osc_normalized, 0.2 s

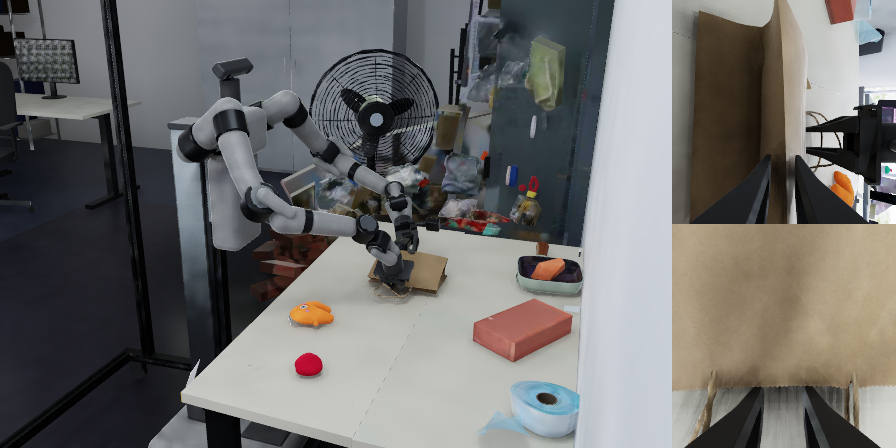R 510 -25 20, 3 48 -88, 100 -4 1, 24. L 513 123 69, 44 -78 -45, -2 -50 86, 15. Camera 921 -1652 822, -32 88 -34, 94 35 0

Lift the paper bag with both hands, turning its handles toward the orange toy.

[0.006, 0.035, 0.019, 0.000, 0.000, 0.000, 0.47, 0.002, 0.006, 0.024, 0.000, 0.000, 0.000, 1.00]
